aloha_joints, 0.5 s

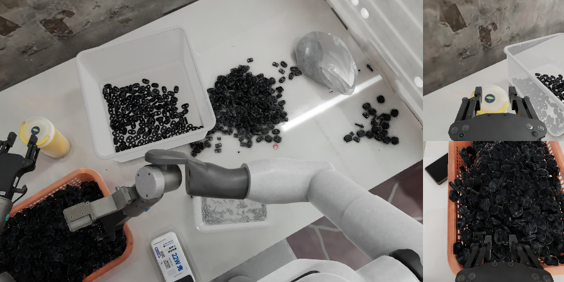R joints 39 1 -62 -87 5 53 41, 334 225 123, 3 70 -71, 100 -5 0, 28. L joints -12 29 -8 -83 -19 16 -48, 578 272 211, 79 -59 -19, -60 -80 0, 40. Camera 163 24 1016, 25 -14 -96, -49 -87 0
[-0.203, 0.499, -0.137, -1.444, -0.325, 0.282, -0.846, 0.56, 0.673, 0.016, -1.080, -1.525, 0.091, 0.933, 0.710, 0.38]

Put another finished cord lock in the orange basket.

[-0.203, 0.499, -0.137, -1.444, -0.325, 0.282, -0.846, 0.55, 0.685, 0.226, -1.055, -1.705, 0.141, 0.933, 0.802, 0.38]
